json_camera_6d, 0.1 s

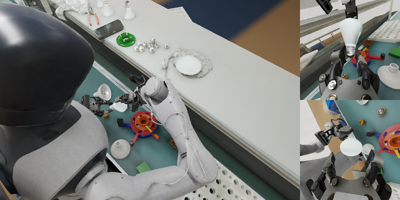R -130 18 863, -69 23 69, 72 28 63, 98. L -207 38 931, 99 -9 -9, 6 97 -22, 26. Camera 1065, 0 -52 -85
{"right": {"position": [-0.130, 0.018, 0.863], "rotation": [0.047, -0.932, 0.360, 0.722, 0.281, 0.632], "gripper": 0.098}, "left": {"position": [-0.207, 0.038, 0.931], "rotation": [-0.109, -0.213, -0.971, 0.064, 0.973, -0.220], "gripper": 0.026}}

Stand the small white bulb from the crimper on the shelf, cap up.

{"right": {"position": [-0.125, 0.016, 0.859], "rotation": [0.046, -0.932, 0.359, 0.724, 0.278, 0.631], "gripper": 0.098}, "left": {"position": [-0.207, 0.038, 0.931], "rotation": [-0.109, -0.213, -0.971, 0.065, 0.973, -0.220], "gripper": 0.000}}
